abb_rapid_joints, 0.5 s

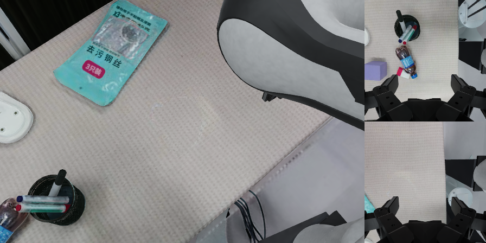R joints 0 -40 0 -154 0 111 46, 318 -252 288, -6 0 -100, -100 2 6, 85. L joints -2 -40 0 -154 -2 115 46, 333 230 298, 1 -4 -100, -100 3 -1, 85. Camera 144 1 790, 31 -22 -92, -58 -82 0
T_ROB_R: MoveAbsJ [-0.1,-39.5,0.0,-154.4,-0.4,111.5,46.1], vmax, fine, tool0;
T_ROB_R: g_MoveTo 85.0;
T_ROB_L: MoveAbsJ [-2.1,-40.4,-0.2,-154.2,-2.3,114.5,45.5], vmax, fine, tool0;
T_ROB_L: g_MoveTo 85.0;

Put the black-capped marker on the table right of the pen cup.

T_ROB_L: MoveAbsJ [-9.7,-24.2,5.6,-151.8,-17.9,126.7,54.1], vmax, fine, tool0;
